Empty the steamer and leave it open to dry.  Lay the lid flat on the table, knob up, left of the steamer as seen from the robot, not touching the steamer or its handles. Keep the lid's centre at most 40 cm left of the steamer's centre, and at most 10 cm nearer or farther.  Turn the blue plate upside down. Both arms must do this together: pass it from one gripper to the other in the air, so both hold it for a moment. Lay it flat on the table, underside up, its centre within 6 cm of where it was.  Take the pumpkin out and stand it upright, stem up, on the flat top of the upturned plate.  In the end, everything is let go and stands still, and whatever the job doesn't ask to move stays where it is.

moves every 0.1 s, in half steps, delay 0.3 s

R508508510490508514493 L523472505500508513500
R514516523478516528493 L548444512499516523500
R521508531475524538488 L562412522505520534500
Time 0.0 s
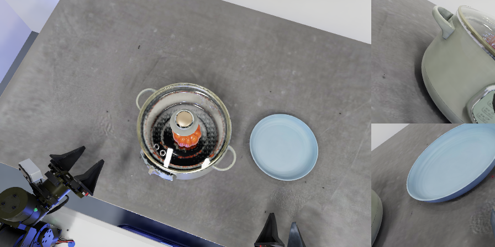C573 R560670243512525596575561475088 L443669281563521575573449454088

R525492536480528540491 L567406524506522538500
R525498538478528541487 L578420525504524543500
R525504538474528542491 L584438525500524544500
R525506536474528542487 L593458526499524547500
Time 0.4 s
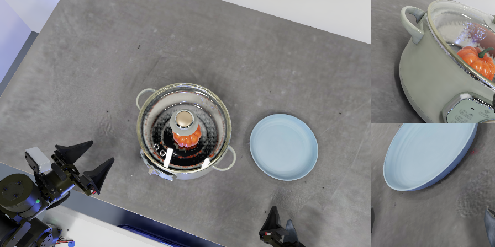C573 R562677246514544589561567457077 L453657282568532566573459445088

R522510535472528543491 L598472529499524547500
R519512534470526544488 L604490529499524547500
R519514534470526544491 L606500528500524544500
R518514530471524541489 L592506524500522538500
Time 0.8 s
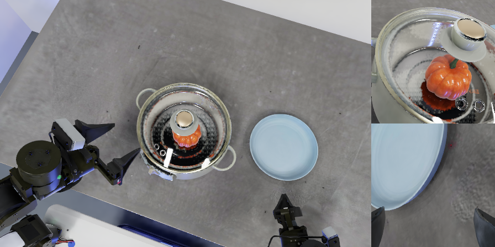C573 R566679253514564576533569436061 L471644287567550554570479432088

R516512529473524538493 L579506522501520534500
R509504516483516525500 L542506513501510521500
R504500507493508511500 L513506506499504511500
R503496501 L497504503
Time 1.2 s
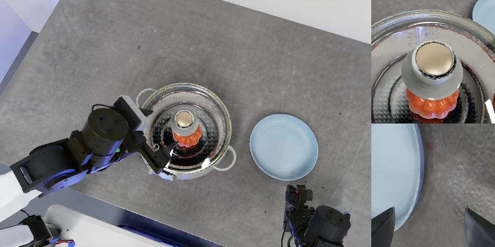C573 R569683258506580559504559419047 L491643292560567544562495422088

R504494505 L499500504
R506494504 L501504504
R506492504 L501502504
R503494503
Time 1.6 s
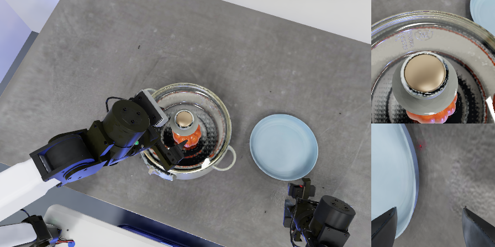C573 R570685259502584555496555416046 L494643292557571541559499420088

hold
hold
hold
hold
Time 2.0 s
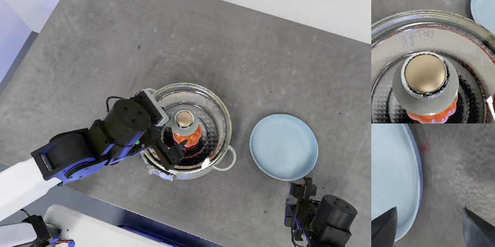C573 R570684260502584555496555417046 L494644293557571541559499420088

hold
R502512514499500498492 L505514509500498500492
R504524526499500498492 L511528515500498500492
R505530534502500499487 L517536520502498499486
R506528536504500499491 L519536519502498499490
R504526532504500499489 L519528519501500497487
R503524528504500499492 L518526517501500497492
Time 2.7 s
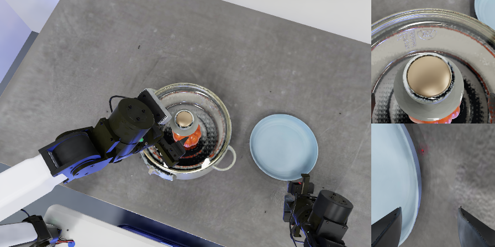C573 R570687262502584553496553416037 L495647295556572542560500420079

R502524525504500499490 L520522515499500498489
R503524522501500497493 L521522512500502500493
R503514516501500497478 L515514506499502498460
R501506510502500499481 L509504503501500497460
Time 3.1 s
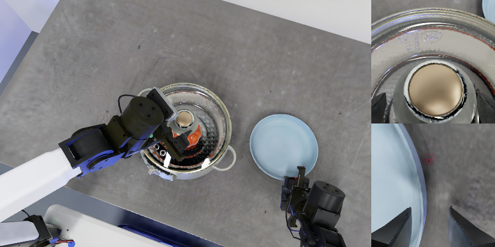C573 R571693267502584554496554416023 L498652298555571543561500421064

R500504500500502500493 L505498503501500497460
R499506496498500501494 L503498503501500497460
R499506496497500499494 L503498503501500497460
R499506496 L503498503501500497460
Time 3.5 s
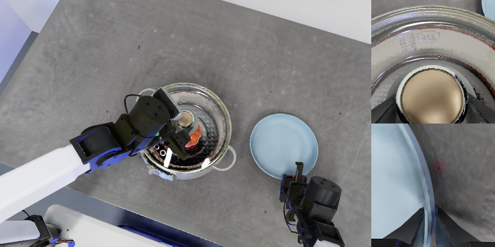C573 R571695270502583556496556417007 L500655299555572542560500420045

R499506496 L503498503
R501506496 L503498503
R501506496
R501504496
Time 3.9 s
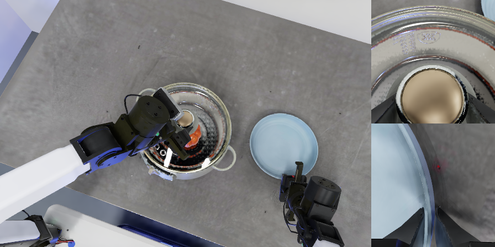C573 R571695270503583556496556417007 L500655299556572542560500420045

R501504496
R501504496
R505478496 L502464499
R511452494 L502428499
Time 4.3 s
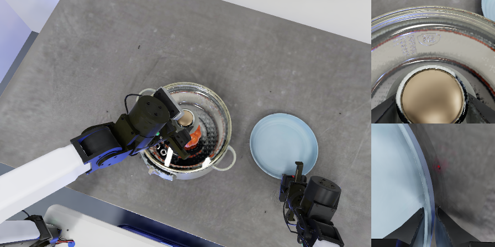C573 R571695270503583556496556417007 L501655299556571542560500420045

R520428498506496492494 L467410509502490499490
R527412506515488482494 L439400520504480494490
R527414517524478469494 L392434531504466494490
R523424520529474461494 L366464540505460496490
R520434521532470456494 L354484542504456499490
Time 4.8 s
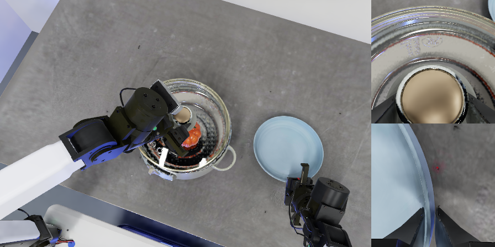C573 R573688268505584553497554416006 L497647300553574542562500422045

R520436523534470455494 L356488541504456499490
R521434525533470453494 L359484538507458496490
R519434525535470453494 L359482540507458496490
R517434526535470453494 L361484539507460496490
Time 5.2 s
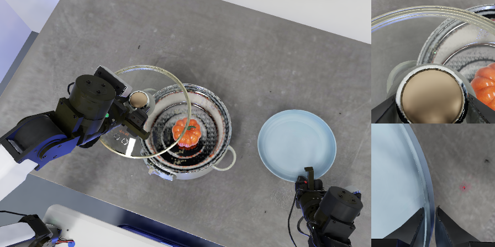C573 R577679268513576564522561424006 L471643306540574554580500440045

R516432524536468455494 L363488539507462496490
R514428525536466455494 L377516534508466497490
R510426524537466452494 L389540534508470497490
R510426524537466452494 L429574528508480497490
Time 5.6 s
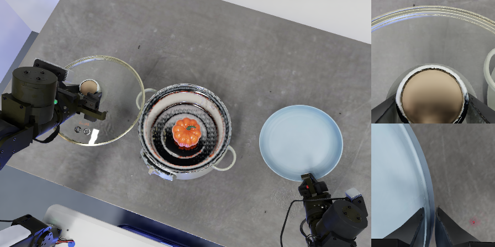C573 R581673269520561576550561438006 L443644313523574563594500466045

R509426522537466452494 L461590521509490497490
R509426520536466450494 L491600518511498496490
R506426517536466450494 L502600518514502498490
R506426517536466450494 L507576521516502499490
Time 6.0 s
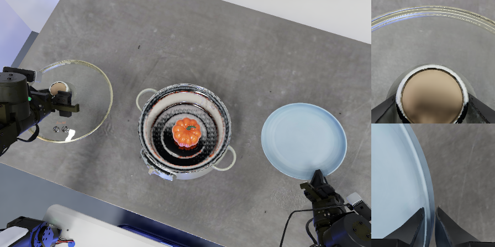C573 R584666271519544588574553458006 L422659317509576565599500485045

R505424515536466450494 L508554523516502499490
R502426514536466448494 L508524525518502496490
R501428510536466448494 L508510523516502497490
R501430508534466451494 L506504519512502498490
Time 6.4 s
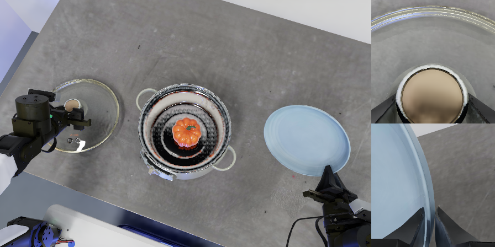C573 R587659273512526596591536479006 L421682316509576564599500486045

R500430506533468453494 L504510513508500499490
R493444504525478467494 L503506508504500501523
R490460501515488480494 L501502504503500501523
R490470501510492491494 L500500500500500500520
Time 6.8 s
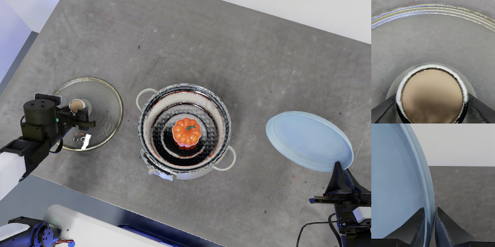C573 R590652275499509600599513499006 L422687318510572568599500485046

R492474501508494493494 L500506494
R492474501508494493494 L501508491
R494474500508494493494 L502506493
R494480500506496494494 L502506493
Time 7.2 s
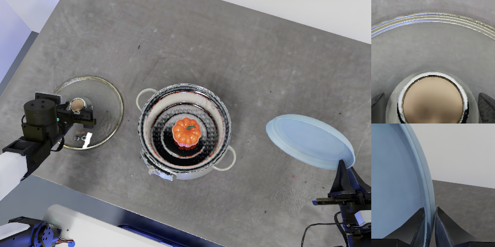C573 R589649275495504600600504505006 L422686320511570571599500485067

R498488501 L500506494
R498494501 L501504496
hold
hold
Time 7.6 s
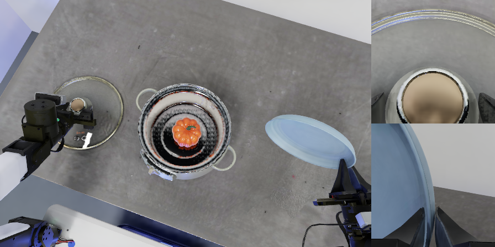C573 R589647275493501600600502507006 L422687319511570570599500485067

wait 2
L498466482
L494430462
L519402449505508503500
L545396445506516506500
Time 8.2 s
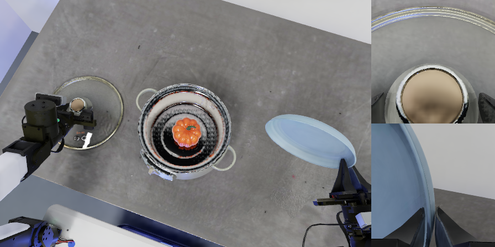C573 R588646275493501600600501507006 L422687318511571570599500485067

L577402447511526509500
L594406454515532512500
L606408459518534511500
L605402461521534512500
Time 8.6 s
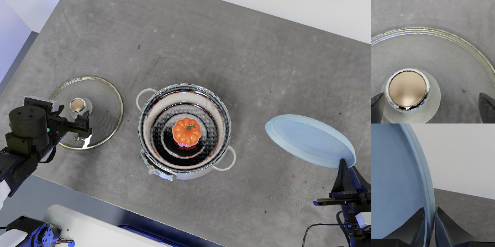C573 R588646275493501600600501507006 L429668310516567572597502477067

L610406462521532512500
L613410465523534511500
L620422467523534513500
L625426469523536513500
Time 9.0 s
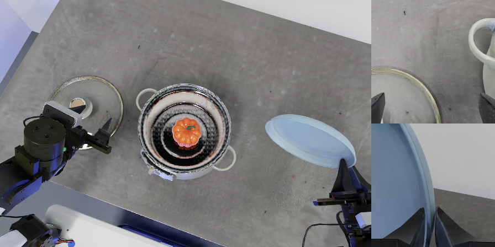C573 R588646275493501600600501507006 L451650301531560574588511454067

L632436473523536513495
L637442476525536511495
L643452480527536510493
L646458483526536508500
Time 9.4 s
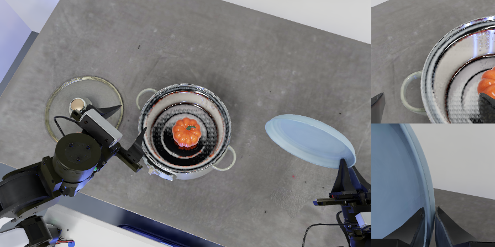C573 R588646275493501600600501507006 L475635294545553572573525436067

L651468486526536508493
L653472485524538509495
L655478485524540509493
L654478483524540509495
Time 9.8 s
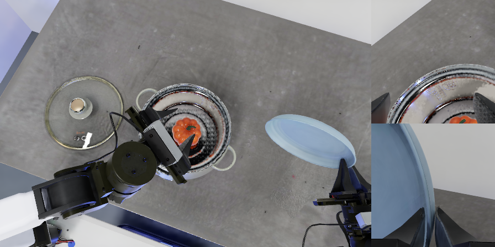C573 R588646275493501600600501507006 L504628290559547566553540425059

L634482485521534508494
L613488486517530507500
L561492495509516503500
L522498497505506503500
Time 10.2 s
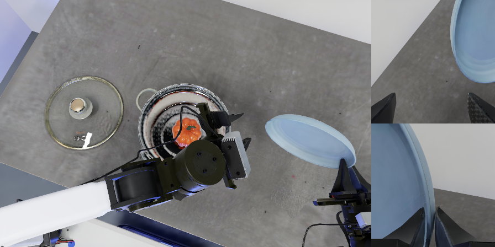C573 R588646275493501600600501507006 L533626287571542557531553421051

L504498501
L503498501
hold
hold
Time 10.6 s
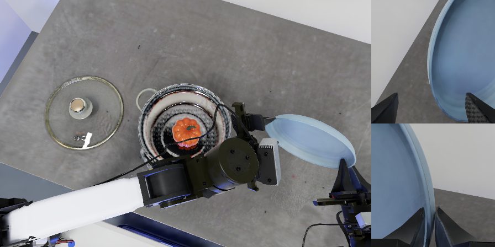C573 R588646275493501600600501507006 L544625285575541552522558422048

hold
hold
hold
hold
hold
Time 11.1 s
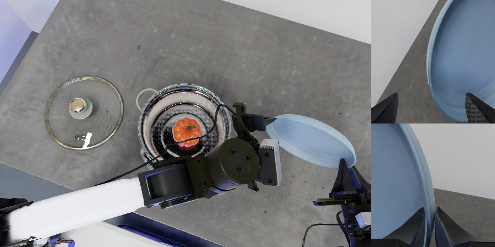C573 R588646275493501600600501507006 L544625285575541552522558422048

hold
L514506510499502498492
L528512520501504497492
L536520526502506499488
L539520523502506499491
L535516518502506499488
L532514515500504500492
L528514514500504500490
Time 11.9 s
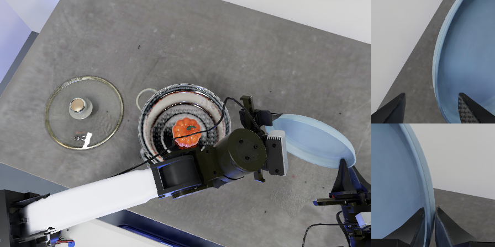C573 R588646275493501600600501507006 L549627290576540552522559422036

L525516513498502501493
L517514507498502501476
L509508501498502501479
L503502501500500500491
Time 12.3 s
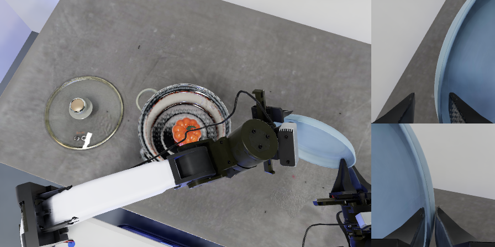C573 R588646275493501600600501507006 L555629294577539551522560423023

L501500502500500500495
L501500502500500500495
L501500502500500500495
R500500500500498500524
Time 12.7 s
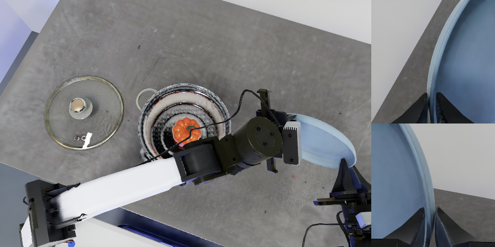C573 R589646275493501600600501507006 L556631294577539550520559422006

R500500500500498500524
R500502500498500501518
R506506500
R506506500 L501496497
R504504501
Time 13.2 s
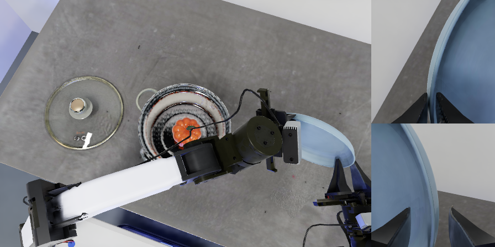C573 R588645275491500600600500509027 L556631295577540550519560422006

hold
R505500469501500502524
R508500436501500502524
R519482418500498500536
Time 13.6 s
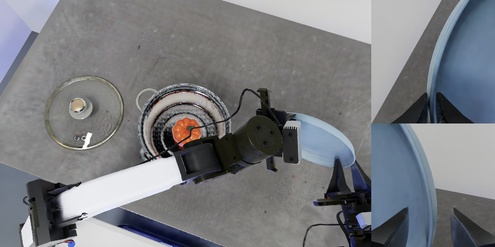C573 R588646275492501600600501508029 L556631295577540550520560422006

R534466417500496500525
R537466433499496503526 L511514494518498504495
R531470448499494504515 L523530488539494508495
R514482472499496504508 L533544485554492512495
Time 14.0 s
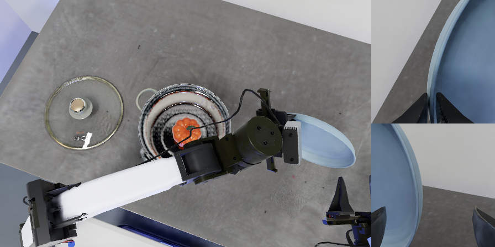C573 R593643264494500600600500506067 L557631294577540550519560422006

R501494489 L536550482559492512495
R496500499 L534542487563492511495
L531536492564490510495
L532536489564490510495
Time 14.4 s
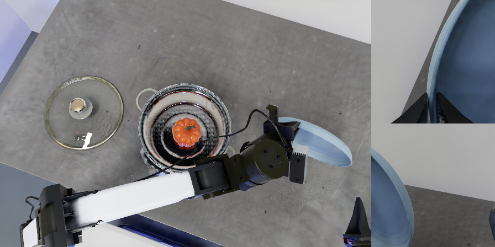C573 R599638255494500600600501506087 L561637291574531560517577439006

L531538486563490513495
L531542486561490513495
L529542486561490512495
L518540492544492506495
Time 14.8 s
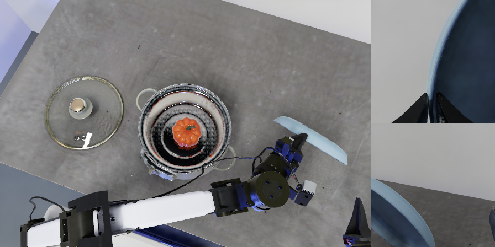C573 R598638255493500600600501507087 L569646288570510570513596474006

L507540496529494505495
L501520502513496502495
L499504503
L499498503
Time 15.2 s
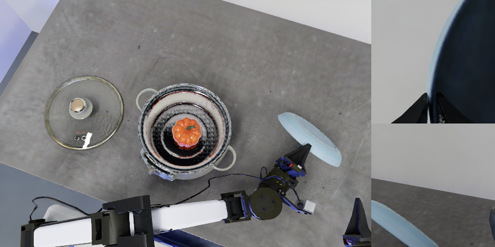C573 R598638255493500600600502507087 L574656285568492573507600505006

hold
hold
hold
L499508503
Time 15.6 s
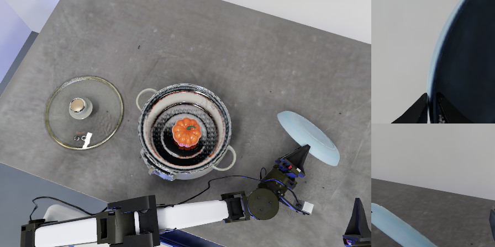C573 R598638255493500600600502507087 L574657285567489573507599509006

L499514503
L498516501
L499516503
L495516497497500503514
L491520492492500509507
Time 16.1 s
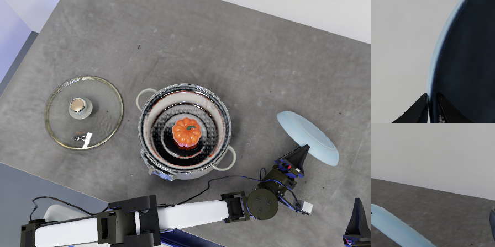C573 R598638255493500600600502507087 L574658285567489573507599509006

L484526484485500513513
L482530478480500517507
L480540477474500523517
L479550475471500526513
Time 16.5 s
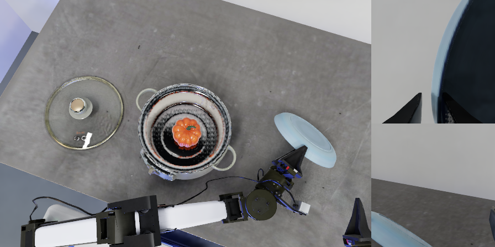C573 R598638255493500600600502507087 L573660285567490574505600508014

L478558478470498529520
L479564480470498529514
L480568485470498531520
L484568489470500529514
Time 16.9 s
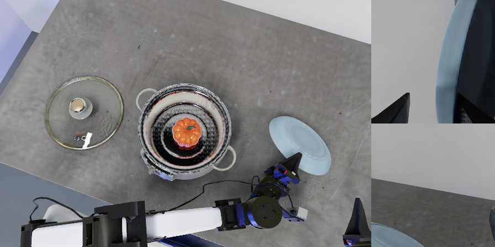C573 R598638255493500600600502507087 L570665280567511573492599492034

L488564489471500526514
L491560492472500524507
L492562494476500523500
L490566495478500522500
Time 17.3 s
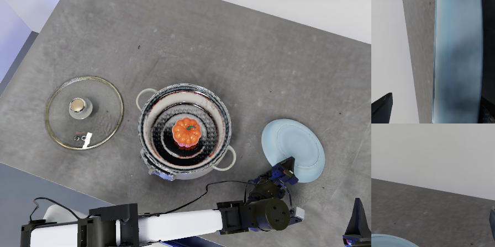C573 R598638255493500600600502507087 L567675277562535570476594475058

L491558497483500518500
L492546496485500513500
L493536498487500511500
L495532497489500510500
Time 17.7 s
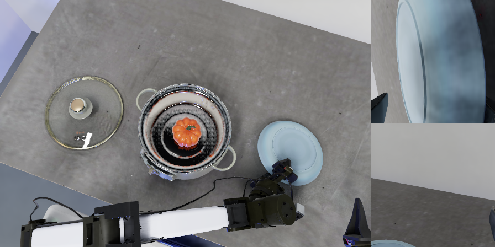C573 R598638255493500600600502507087 L566684276557551564465586463063

L489524493492500509500
L483518487496500506500
L475514477
L475504470
